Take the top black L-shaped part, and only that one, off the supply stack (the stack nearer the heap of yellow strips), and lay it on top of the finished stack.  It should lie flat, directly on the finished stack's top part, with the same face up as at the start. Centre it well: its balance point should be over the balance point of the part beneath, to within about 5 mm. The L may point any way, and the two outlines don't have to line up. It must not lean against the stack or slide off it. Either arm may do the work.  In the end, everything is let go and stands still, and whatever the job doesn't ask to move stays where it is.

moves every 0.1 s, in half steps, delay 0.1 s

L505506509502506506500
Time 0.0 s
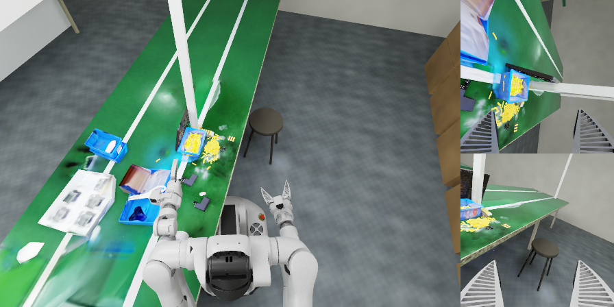C557 R556787393494534594594470517118e542753229 L434768407498533594496406533119e443780250

L508514518501512510500
L516524530501520516500e411504517
L521528539501528523500e389502526
L520532542500530525500
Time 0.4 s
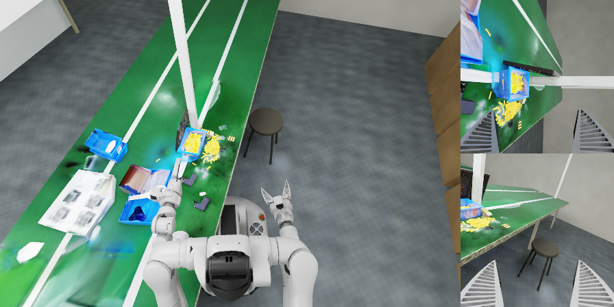C557 R556787393494534594594470517118e542753229 L436772411505533594507406532119e433780252

L523528543500530525500
L520524542500532525500
L518522541497532524500e389476558
L515522539497530524500e386466563
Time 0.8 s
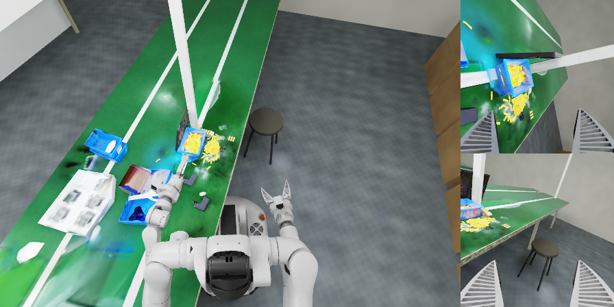C557 R556787393494534594594470517118e542753229 L440778418519536591530409529119e414779262

L513522538496530525500
L511522534494532525500
L508518535494530525500
L505518534494528525500e410428578
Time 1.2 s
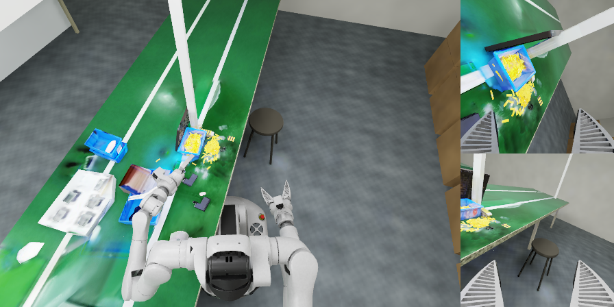C557 R556787393494534594594470517118e542753229 L443784425533543584549416524119e394772275

L506516532491530524500e413412579
L501516527491530524500
L499512528492528526500
L500508525491528524500e450398584
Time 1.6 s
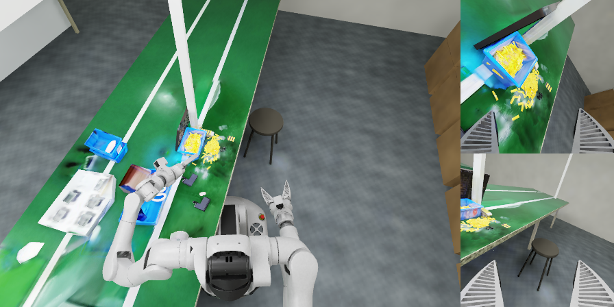C557 R556787393494534594594470517118e542753229 L446789430542555572566427517119e380757291

L493504523491528524500e456386584
L485502520492526526500
L485494520492526526500
L484488516494526525500
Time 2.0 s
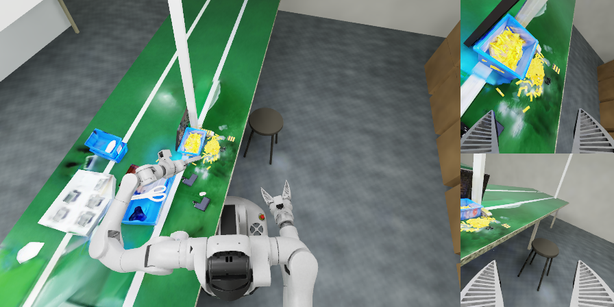C557 R556787393494534594594470517118e542753229 L447794431546568557579440508119e373740308

L478482518496526525500
L485488511494524521500e507452565
L488484515496522518500e507454561
L485484513497520516500
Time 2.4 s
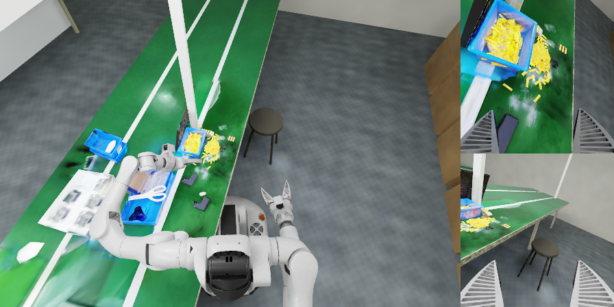C557 R556787393494534594594470517118e542753229 L445798430543580542588454497119e374730323

L490488509497520516500
L496500501493520517500
L499500503493518517500e518458555
L497498505493518517500e520450554
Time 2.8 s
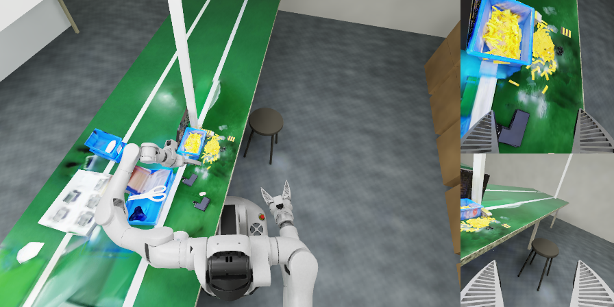C557 R556787393494534594594470517118e542753229 L443801429538587531592464486119e378725335

L490488509495518516500
L494492508494518519500
L499502503490518520500
L498494507492518520500
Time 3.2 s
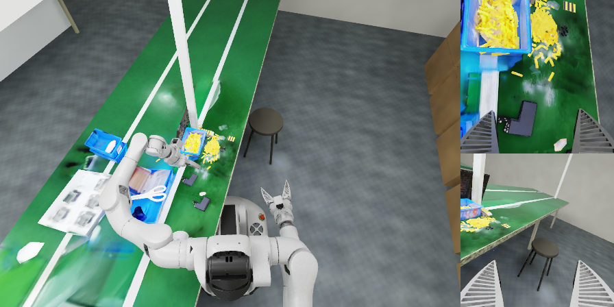C557 R556787393494534594594470517118e542753229 L442805427529594518594475476119e384716346

L494478519494516521500
L498478520495516523500
L501478521496514520500
L502484514497512516500
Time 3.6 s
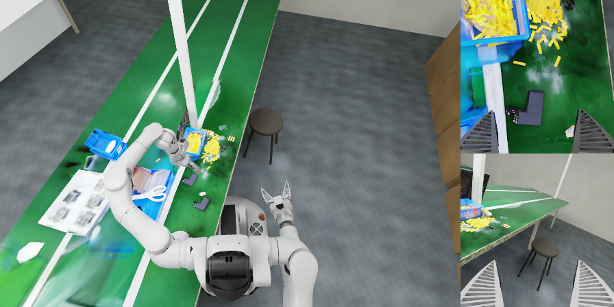C557 R556787393494534594594470517118e542753229 L440808425515599506594487467119e395699357

L502486512498510513500
L500494506497510511500
L499498504497510511500
L501496504499506509500
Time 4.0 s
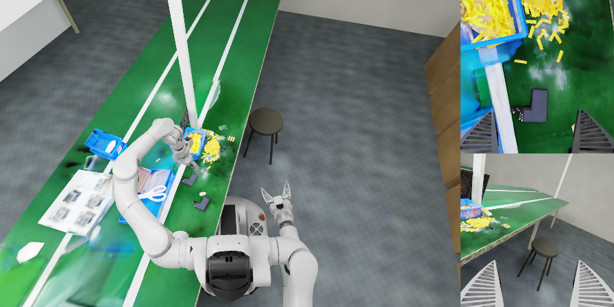C557 R556787393494534594594470517118e542753229 L440808426506600502592495461119e405691363

L501496504498506507500
L498502501496506508500e542476513
L501496504499504504500
L506490511
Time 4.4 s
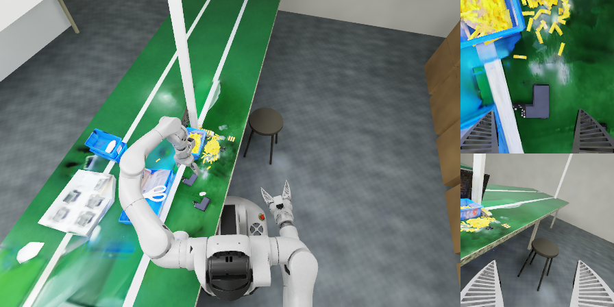C557 R556787393494534594594470517118e542753229 L439809425501600500590499457119e412687366

L501496504
hold
hold
hold
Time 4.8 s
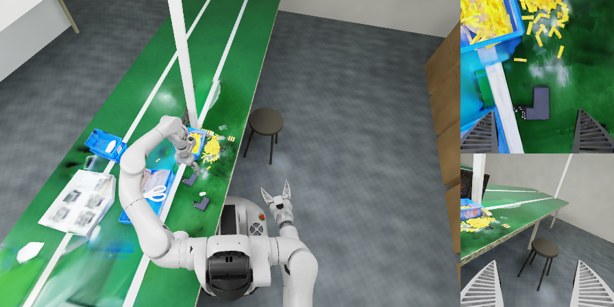C557 R556787393494534594594470517118e542753229 L440808426501600500590499457119e413686366

L501502502500500500492
L503506501500500500492
L502516499500500500484
L503524497500500500484e518490504
L502532493499500503484e523488505
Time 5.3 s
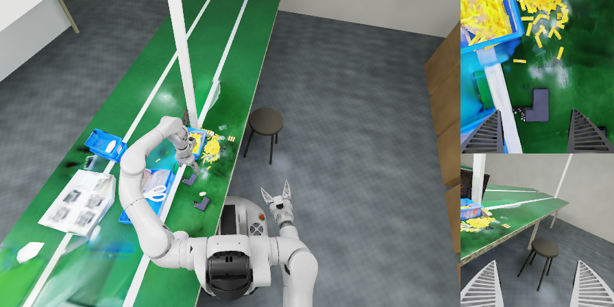C557 R556787393494534594594470517118e542753229 L439811425501600500590499457099e413687366

L513518506503502501484
L512528498502502499484
L506538494500500500484
L503542491498500501484e515506508
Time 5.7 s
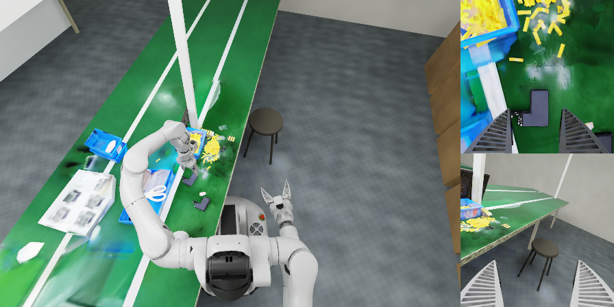C557 R556787393494534594594470517118e542753229 L441816425500600501590500457071e416686367

L506540492498500501484e520504508
L513528502501502497484
L510526499501502497484
L504524492500500500484
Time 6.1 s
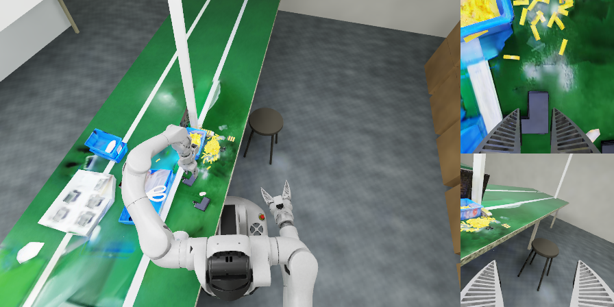C557 R556787393494534594594470517118e542753229 L442823424501600500590500457042e418688368

L500520494498500501484e515500506
L501518496498500501492e516498505
L506508506
L504506505
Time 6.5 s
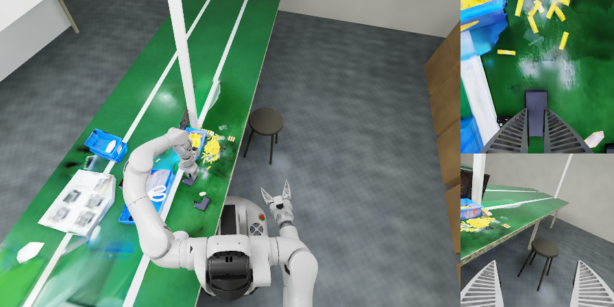C557 R556787393494534594594470517118e542753229 L442827423500600500590500457022e419689369

L501508502
L500512500
L500510500
L498506501e511494503
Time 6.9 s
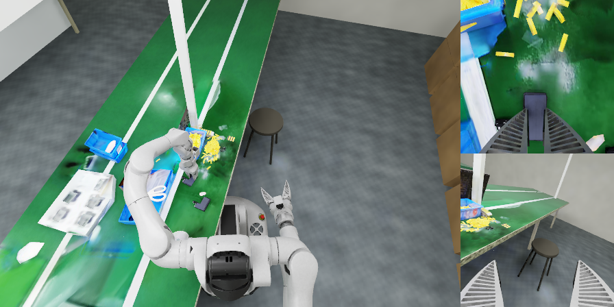C557 R556787393494534594594470517118e542753229 L442828423500600500590500457022e420690369

L498506501e513492502
L503500503
L503502503
L503502503
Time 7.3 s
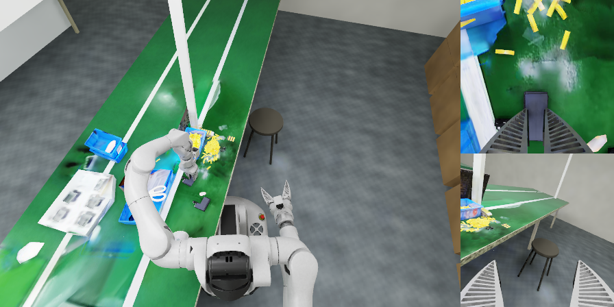C557 R556787393494534594594470517118e542753229 L442829423500600499590500457022e421689370

L503502503
L503504503
L503504503
L503504503
L503504503
L503504503
L503504503
L503504503
L503504503
L503504503
L503504503
L503504503
L503504503
L503504503
L503504503
L503504503
L503498503
L503492503
L503490503
L503492501
L502496499499500498529
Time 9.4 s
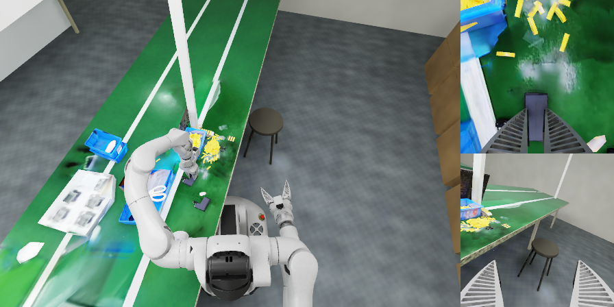C557 R556787393494534594594470517118e542753229 L442828424500600500590500457022e421689370

L499498498500500500529
L497498499500500500515
hold
hold
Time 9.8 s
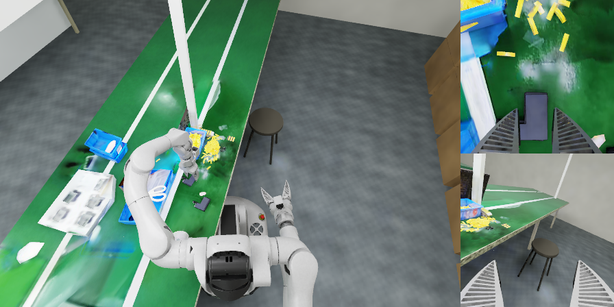C557 R556787393494534594594470517118e542753229 L442828423500600500590500457051e421688369

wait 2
L500504500
L500508500
L502510499
L502512499e511500503
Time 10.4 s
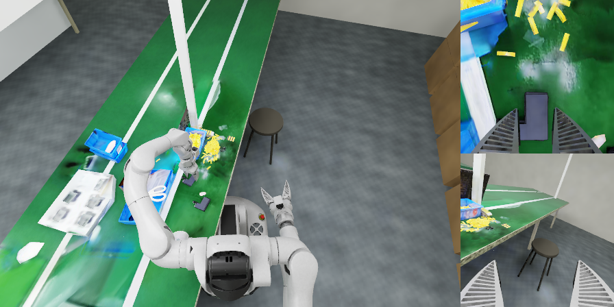C557 R556787393494534594594470517118e542753229 L442828423500600500590500457051e421689369

L501508502e513498502
L506500504
L504498505
L501500502
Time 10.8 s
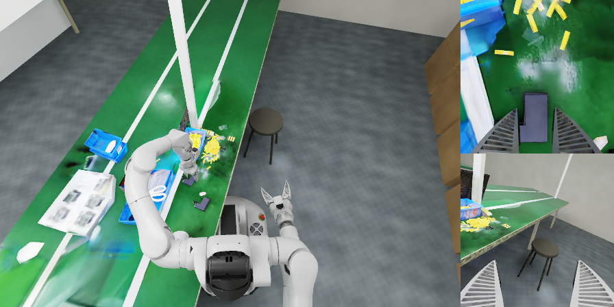C557 R556787393494534594594470517118e542753229 L442830423500600500590499457051e422689370

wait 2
L501500502500500500495
L501500502500500500495
L501500502500500500494
L500500500500500500494
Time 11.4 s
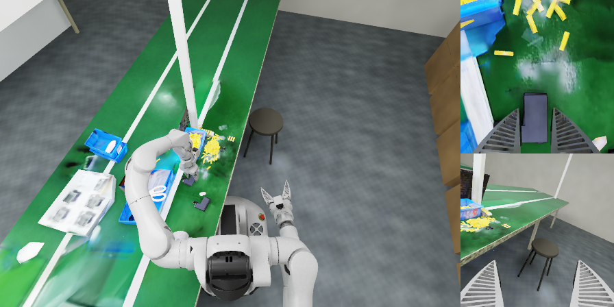C557 R556787393494534594594470517118e542753229 L442830423501600500590499457044e422689370

L500500500500500500494
L498500501500500500494
L498500501500500500494
L498500501500500500494
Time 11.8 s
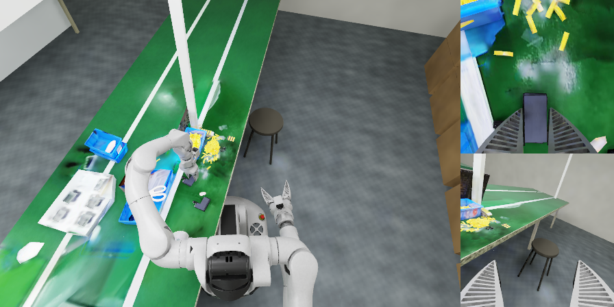C557 R556787393494534594594470517118e542753229 L442830423501600500590499457035e422689370

L498500501500500500494
L500500500500500500494
L500500500500500500495
L498500501500500500495
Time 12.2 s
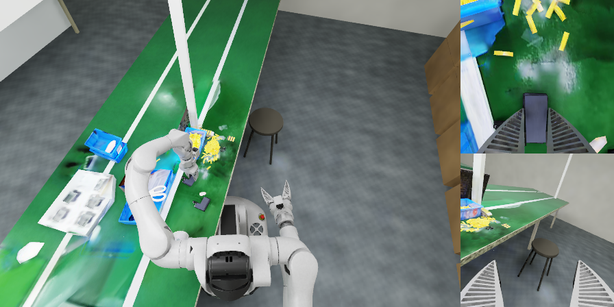C557 R556787393494534594594470517118e542753229 L442830423501600500590499457032e422689370

L498500501500500500507
hold
hold
hold
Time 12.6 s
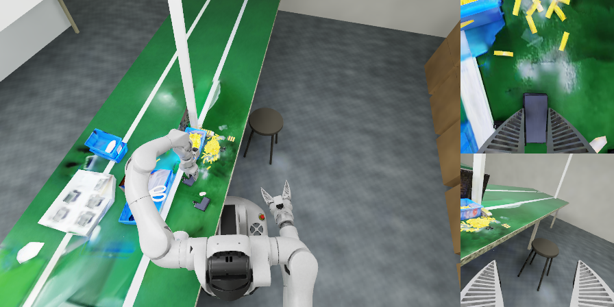C557 R556787393494534594594470517118e542753229 L442830423501600500590499457032e422688370

L500496500
L500492500
L500484500
L499480498
L501482497
L503486495
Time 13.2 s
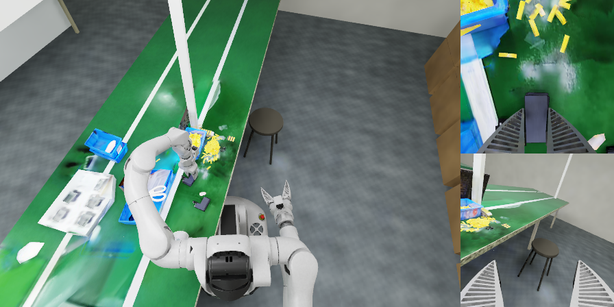C557 R556787393494534594594470517118e542753229 L441827424501600500590500457032e422687369

L503492495
L503496497
L503498497
hold
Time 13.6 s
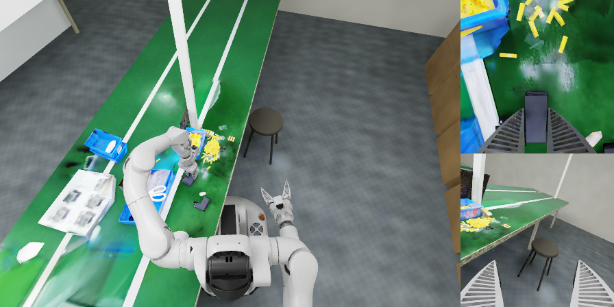C557 R556787393494534594594470517118e542753229 L442825423501600500590499457032e422685369

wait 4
L505500496e499496498
L517496488502502499500e494490496
L533492479503502497500e488478489
L546488466505502496500e482470483
L552482453507500496500e475464477
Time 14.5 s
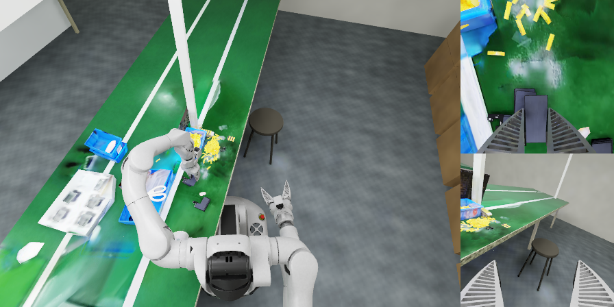C557 R556787393494534594594470517118e542753229 L448824418502600501589499455032e420682367

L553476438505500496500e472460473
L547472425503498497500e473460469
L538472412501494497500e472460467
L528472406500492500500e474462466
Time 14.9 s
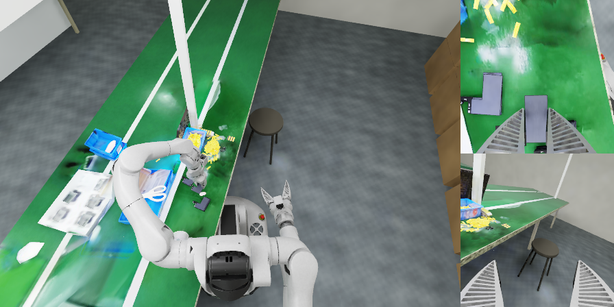C557 R556787393494534594594470517118e542753229 L457820404504600502590498456032e416675362

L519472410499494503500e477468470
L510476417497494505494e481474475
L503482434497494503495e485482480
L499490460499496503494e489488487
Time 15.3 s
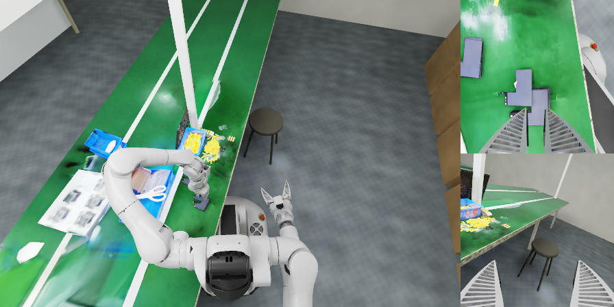C557 R556787393494534594594470517118e542753229 L461815385501600500592499460023e412669357

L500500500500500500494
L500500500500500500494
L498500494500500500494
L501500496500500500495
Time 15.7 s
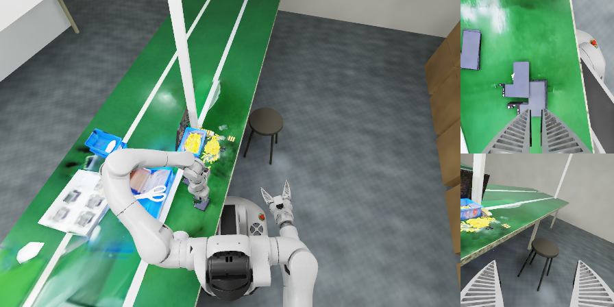C557 R556787393494534594594470517118e542753229 L461814382500600500592500461013e411668356

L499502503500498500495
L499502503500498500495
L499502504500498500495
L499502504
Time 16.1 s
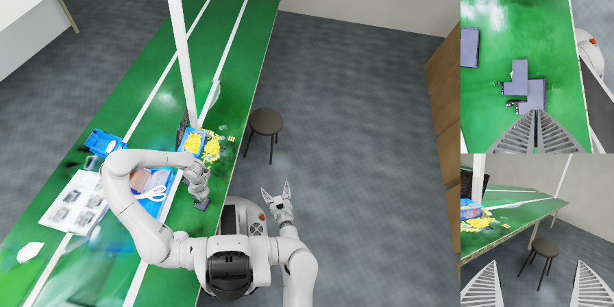C557 R556787393494534594594470517118e542753229 L461814381500600499592499461000e411668355

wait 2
L499502503500500500507
L497504505500500500540
L498506507499500498540
L497512524494500494524
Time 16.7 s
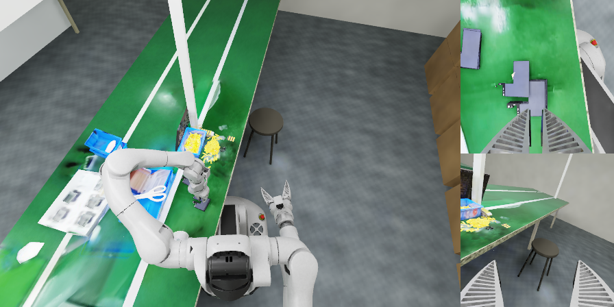C557 R556787393494534594594470517118e542753229 L460814383500600500592499461026e411669356

L495518537491500490505
L491526549489500491500
L492528545489500491500
L490524535491500492500
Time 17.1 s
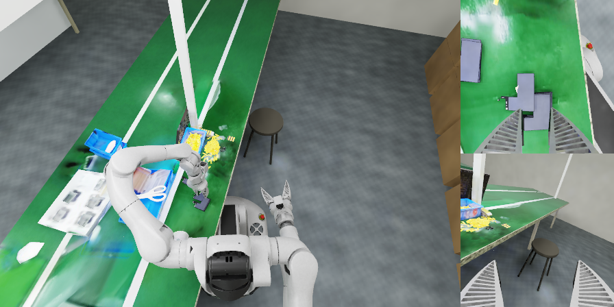C557 R556787393494534594594470517118e542753229 L460817391507600494592491461040e412674359

L494522525491500492500
L496520520492500494500
L495520516494500496500
L496516514495500497500
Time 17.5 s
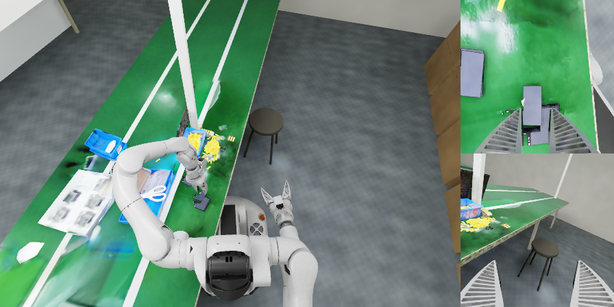C557 R556787393494534594594470517118e542753229 L459821397512599489591485462040e413680364

L497514509495500497500
L499508504
L498508501
L499508503
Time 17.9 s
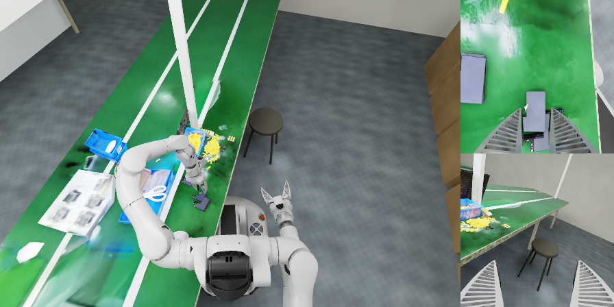C557 R556787393494534594594470517118e542753229 L458823400513598487591483463040e415683365

L499510503497502499500
L501510504
L499510503
L499508498
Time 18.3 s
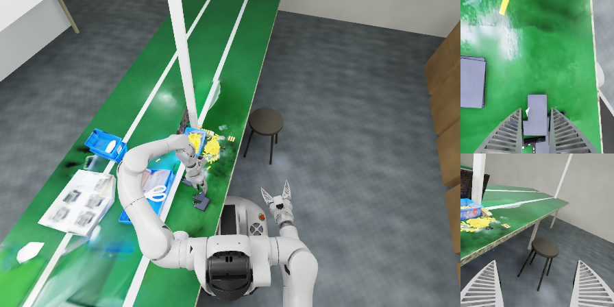C557 R556787393494534594594470517118e542753229 L458824401513598486591482462040e416685366

L499506498
L501504497
hold
hold
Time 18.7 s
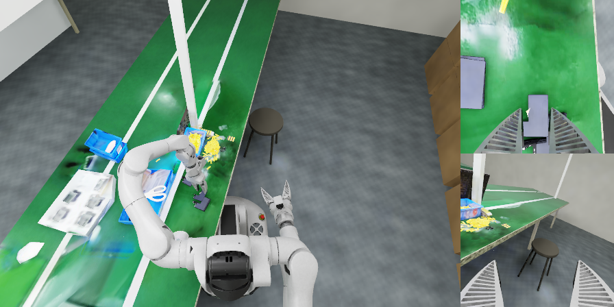C557 R556787393494534594594470517118e542753229 L458825401513598486591482462040e416686367

hold
L503506497
L503510495
L504514494
L503516495
L501512496
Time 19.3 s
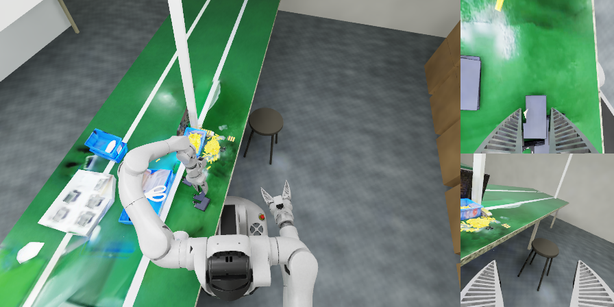C557 R556787393494534594594470517118e542753229 L459827400514598486591482462040e416686367

L499512496
L499514496
L497514497
L497512499
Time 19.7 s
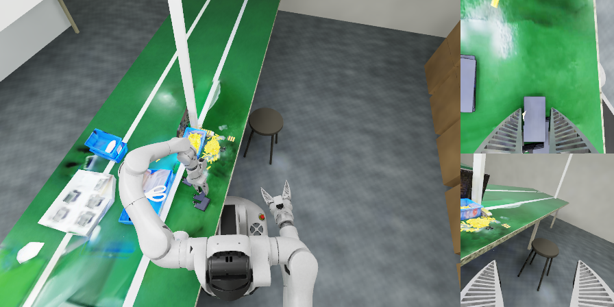C557 R556787393494534594594470517118e542753229 L459829399514598486591482462040e416687367

L497510499
L497510499
L498508501
L496506499
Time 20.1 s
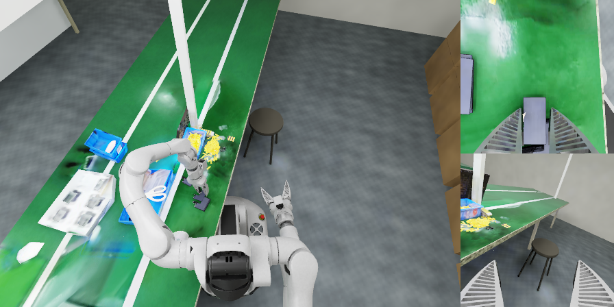C557 R556787393494534594594470517118e542753229 L460830399514598485591482462040e416688368

L496506501
L498506501
L498504501
L496502501
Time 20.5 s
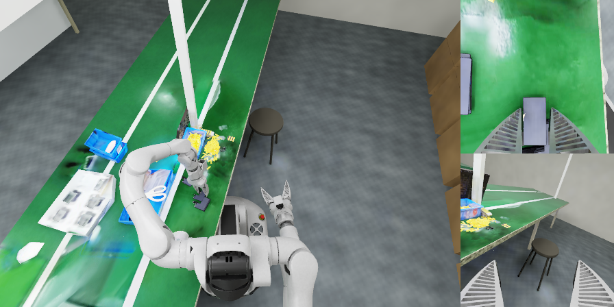C557 R556787393494534594594470517118e542753229 L460831399514598485591482462040e416689368

L496502501
L496502501
L496502501
L496502501
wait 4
L498502501500500500495
L498502501500500500495
L500502500499498498494
L502500499499498498494
L504500499499500498494
